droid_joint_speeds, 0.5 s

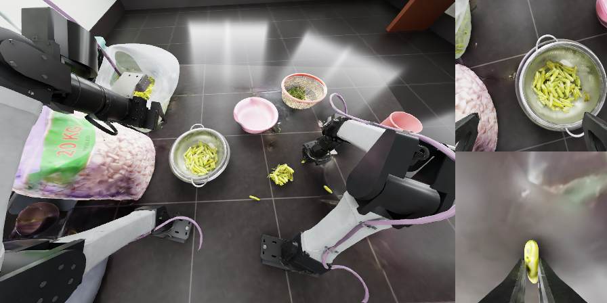R joints -13 123 84 -52 0 48, 375 -314 18, -3 1 -100, -88 -48 2, 11. L joints 12 74 90 -79 6 12, 273 271 311, 46 -1 -89, -2 -100 1, 90. Camera 68 -12 604, 43 11 -89, 20 -98 -3

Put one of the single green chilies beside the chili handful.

[0.00, -0.01, 0.01, -0.01, 0.00, 0.01, 0.89, 0.00, 0.00, 0.00, 0.00, 0.00, 0.00, 0.00]
